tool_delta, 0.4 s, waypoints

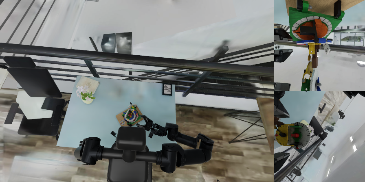R 34 1129 179, -89 6 45, 33 -59 73, 79. L -36 1285 151, 50 -9 86, -8 -100 -6, 19. Camera 1427, 2 93 37, 100 -2 0

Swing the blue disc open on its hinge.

R500499500500500500501 L513491515499508496501
